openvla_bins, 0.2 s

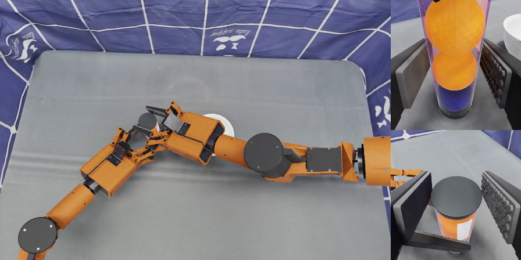R -113 -23 624, -76 -25 60, 49 -83 28, 44. L -107 -3 685, 55 -61 57, 81 56 -18, 41. Camera 723, 1 -32 -95

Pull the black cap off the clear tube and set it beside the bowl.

128 127 128 129 128 128 122 128 128 128 128 128 128 77
